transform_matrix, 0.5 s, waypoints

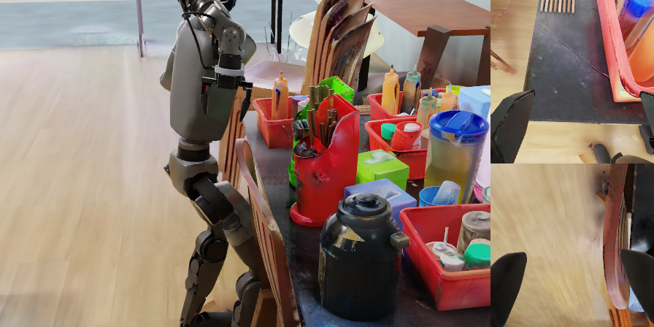R -120 -294 279, -18 -5 -98, 82 -56 -12, 74. L 224 279 144, 73 -30 -61, -35 -94 5, 82. Camera -654 -1426 756, 42 80 -43, 89 -46 0
right matrix: 0.543 0.821 -0.177 -0.120 0.828 -0.559 -0.050 -0.294 -0.140 -0.120 -0.983 0.279; gripper: 0.074
left matrix: 0.587 -0.347 0.732 0.224 -0.177 -0.937 -0.302 0.279 0.790 0.047 -0.611 0.144; gripper: 0.082

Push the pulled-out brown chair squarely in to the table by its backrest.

right matrix: 0.546 0.818 -0.179 -0.120 0.824 -0.564 -0.064 -0.296 -0.154 -0.113 -0.982 0.281
left matrix: 0.586 -0.347 0.732 0.224 -0.177 -0.937 -0.302 0.279 0.790 0.047 -0.611 0.144
